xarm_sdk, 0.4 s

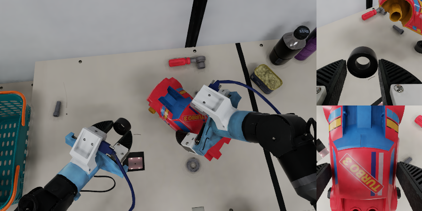R 318 -147 171, 38 44 -82, 73 -68 -2, 95. L 312 52 151, 68 -51 -53, -60 -80 1, 45. Camera 169 -44 723, 33 -3 -94, -11 -99 -1
right.set_servo_cartesian([317.6, -146.6, 171.2, -178.6, -35.3, 46.4])
right.set_gripper_position(843)
left.set_servo_cartesian([312.1, 51.6, 151.4, 179.1, -57.8, -35.8])
left.set_gripper_position(396)

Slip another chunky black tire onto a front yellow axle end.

right.set_gripper_position(479)
left.set_servo_cartesian([306.1, 1.7, 187.2, 179.1, -67.4, -42.2])
left.set_gripper_position(266)
